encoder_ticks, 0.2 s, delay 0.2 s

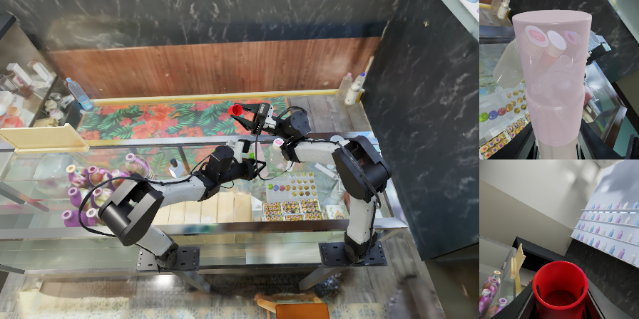R joints 33 111 66 73 -41 -10, 363 62 337, 19 92 35, 81 -35 46, 34. L joints -42 87 37 26 17 -36, 282 -11 153, 45 -81 -38, -51 -58 63, 31. Camera -186 48 922, 54 1 -84, -2 -100 -3
2427,3315,2798,2884,1579,1932,34,1569,3036,2469,2347,2243,1640,31

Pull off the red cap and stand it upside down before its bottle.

2419,3147,2616,2815,1714,2005,0,1404,3199,2466,2581,1889,1793,0
